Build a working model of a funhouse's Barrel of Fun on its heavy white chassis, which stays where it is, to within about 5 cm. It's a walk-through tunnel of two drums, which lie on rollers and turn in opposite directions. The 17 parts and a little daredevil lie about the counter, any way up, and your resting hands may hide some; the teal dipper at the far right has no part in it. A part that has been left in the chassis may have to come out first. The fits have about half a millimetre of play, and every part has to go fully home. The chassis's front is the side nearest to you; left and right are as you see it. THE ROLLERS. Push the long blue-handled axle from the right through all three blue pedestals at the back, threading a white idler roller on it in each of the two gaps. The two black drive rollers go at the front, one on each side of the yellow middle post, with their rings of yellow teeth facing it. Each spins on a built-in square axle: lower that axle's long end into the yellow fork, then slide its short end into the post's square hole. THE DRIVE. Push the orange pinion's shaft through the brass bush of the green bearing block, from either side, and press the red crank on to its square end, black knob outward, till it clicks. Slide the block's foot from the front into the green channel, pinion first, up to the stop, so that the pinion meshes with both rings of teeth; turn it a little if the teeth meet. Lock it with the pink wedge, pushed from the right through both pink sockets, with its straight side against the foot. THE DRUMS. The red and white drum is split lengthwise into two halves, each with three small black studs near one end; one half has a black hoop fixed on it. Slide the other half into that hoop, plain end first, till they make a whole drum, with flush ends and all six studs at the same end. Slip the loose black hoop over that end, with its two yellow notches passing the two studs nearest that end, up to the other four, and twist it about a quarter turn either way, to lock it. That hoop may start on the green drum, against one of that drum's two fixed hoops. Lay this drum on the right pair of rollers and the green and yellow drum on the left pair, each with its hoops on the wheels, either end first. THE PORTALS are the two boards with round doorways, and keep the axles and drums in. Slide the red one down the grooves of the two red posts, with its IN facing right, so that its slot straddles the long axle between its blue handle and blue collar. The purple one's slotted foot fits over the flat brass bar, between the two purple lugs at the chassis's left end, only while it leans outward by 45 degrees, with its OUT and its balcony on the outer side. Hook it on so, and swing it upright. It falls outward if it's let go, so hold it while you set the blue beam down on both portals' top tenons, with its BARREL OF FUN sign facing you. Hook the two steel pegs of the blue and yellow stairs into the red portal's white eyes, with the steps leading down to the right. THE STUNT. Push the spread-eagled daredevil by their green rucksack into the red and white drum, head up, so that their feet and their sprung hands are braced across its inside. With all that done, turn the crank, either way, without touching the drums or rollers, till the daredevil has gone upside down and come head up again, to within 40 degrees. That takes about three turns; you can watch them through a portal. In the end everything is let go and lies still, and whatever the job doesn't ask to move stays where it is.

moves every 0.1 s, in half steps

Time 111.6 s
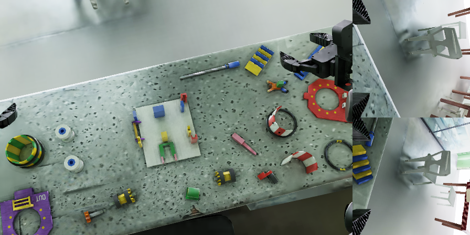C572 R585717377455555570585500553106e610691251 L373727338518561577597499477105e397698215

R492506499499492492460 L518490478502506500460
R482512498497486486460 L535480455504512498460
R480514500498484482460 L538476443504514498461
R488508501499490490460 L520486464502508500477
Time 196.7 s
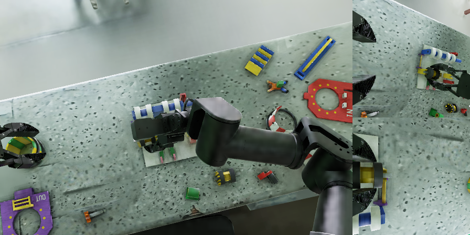C572 R477743311449586504480484597043e584685278 L415706297553582524541500409055e372644199

R498510496
R498512496
R498512496
R501512494
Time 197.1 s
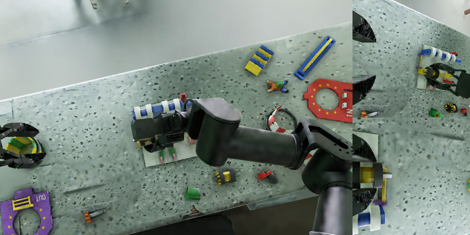C572 R477744311448585504480483596043e584685278 L415706297553582524541500409055e372644199

R500500500
hold
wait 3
R502502496
R503502492
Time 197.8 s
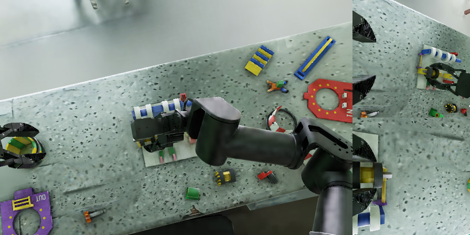C572 R477744311448586504480483596043e584685278 L415706297553582524541500409055e372644199

R503504492
R501506494
R500500500
hold
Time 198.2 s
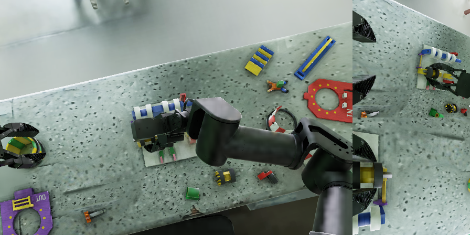C572 R477744311448586504480483596043e584685278 L415706297553582524541500409055e372644199

hold
hold
hold
R500494498
R500488498
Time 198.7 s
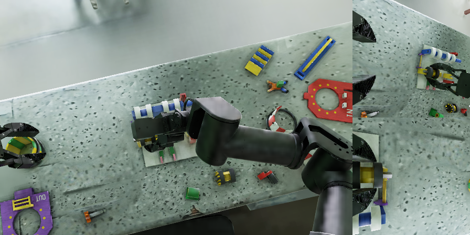C572 R477744311449586504480484597043e584685278 L415706297553582524541500409055e372644199

R500482496
R502478496
R504478500
R506478505
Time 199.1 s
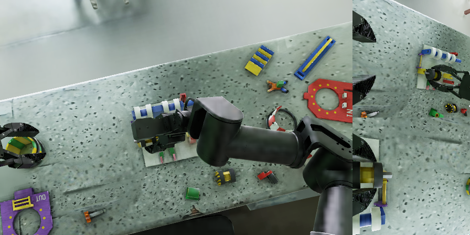C572 R478741310449586503479485597043e585684279 L415706297553582524541500409055e372644199

R505490507
R501500506
R500500504
hold
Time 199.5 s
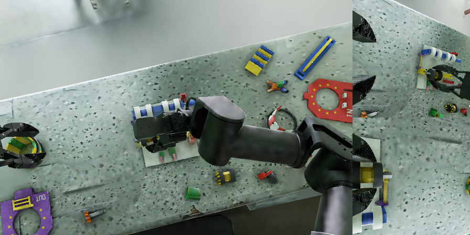C572 R479741310449586503479484597043e585684279 L415706297553582524541500409055e372644199

R500498504
R500498504
R500498504
R500498504
R500498502
R498498502
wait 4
R498500502
R496500502
R496504502
R498506500
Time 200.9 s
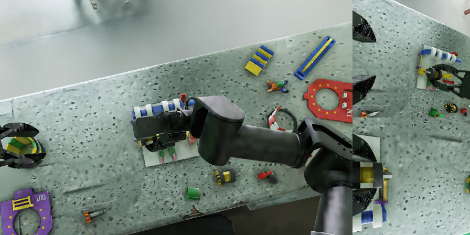C572 R478741311448586504480484597043e585684279 L415706297553582524541500409055e372644199

R498508500
R500510498
R500510498
R500510498
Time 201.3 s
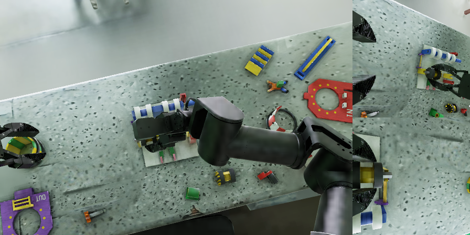C572 R478743311448585504479483596043e585685278 L415706297553582524541500409055e372644199

R500510500
R502514496
R503512494
R500500500500500500490
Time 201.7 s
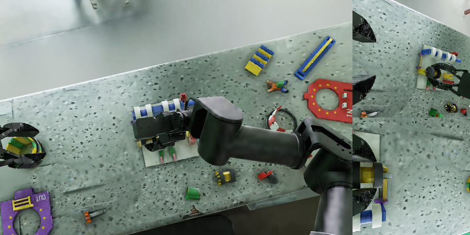C572 R478743312448585504479482596043e585685278 L415706297553582524541500409055e372644199

hold
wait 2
R499502494
R495500489496500498490
R495500489
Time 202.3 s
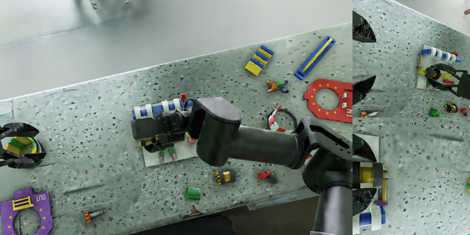C572 R477743311449586503480484597043e584685278 L415706297553582524541500409055e372644199

R494504495
R498508498
R498510498
R498512498
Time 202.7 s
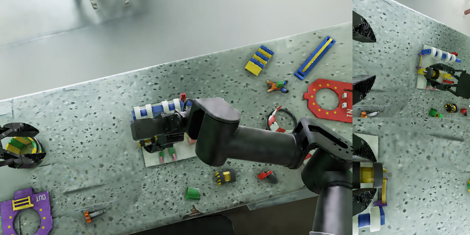C572 R477744311449586504480484597043e584685278 L415706297553582524541500409055e372644199

R500512498
R500500500
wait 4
R500502498
R500502496
R500504496
R500504496
R500508496
R500512498
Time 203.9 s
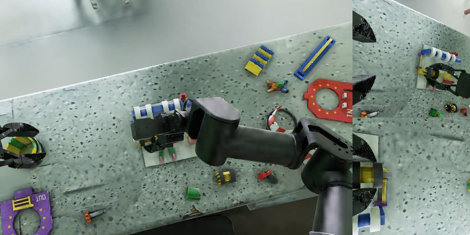C572 R477744311448586503479484597043e584685278 L415706297553582524541500409055e372644199

R500500500
R500500500
hold
hold
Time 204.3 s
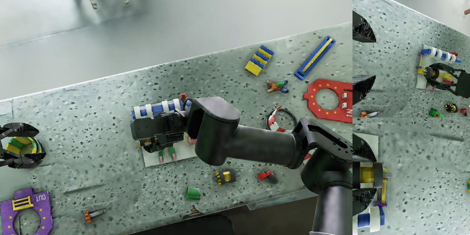C572 R477744311448586503479484597043e584685279 L415706297553582524541500409055e372644199

hold
R500496500
R500488500
R502482498
R502478496
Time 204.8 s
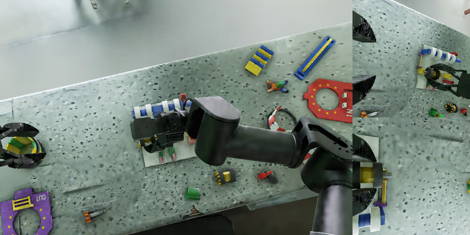C572 R477743310449586503479485597043e584685279 L415706297553582524541500409055e372644199

R504478500
R508478505
R505488507
R502500504
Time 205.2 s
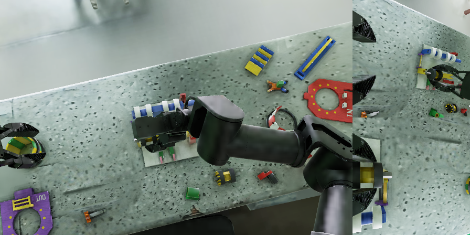C572 R478741310449586503479485597043e585684279 L415706297553582524541500409055e372644199

hold
hold
R502498504
R502498504
